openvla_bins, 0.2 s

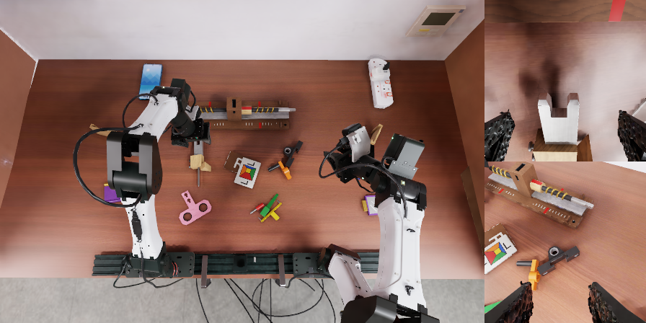R 248 -27 736, -44 -40 81, 86 -46 24, 37. L -152 -65 933, 26 43 87, 97 -12 -23, 76. Camera 903, 0 -31 -95

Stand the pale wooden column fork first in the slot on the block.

128 128 128 128 128 128 108 126 128 128 128 129 129 221
